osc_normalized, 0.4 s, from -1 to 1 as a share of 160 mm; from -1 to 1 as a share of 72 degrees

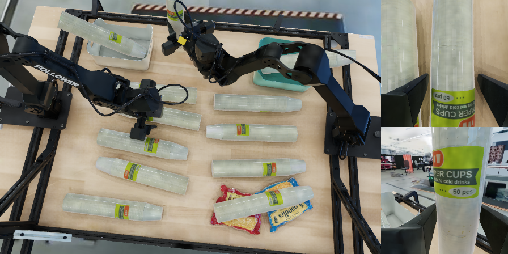R 296 89 117, 81 59 -1, 59 -81 0, 50. L 12 126 25, 15 -43 -89, -97 9 -21, 65. Camera -297 2 891, 31 1 -95, 9 -100 1

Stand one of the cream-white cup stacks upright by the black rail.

[-0.002, -0.002, 0.001, -0.002, -0.003, 0.005, -0.86, -0.002, -0.001, 0.001, 0.001, 0.003, 0.002, 0.67]
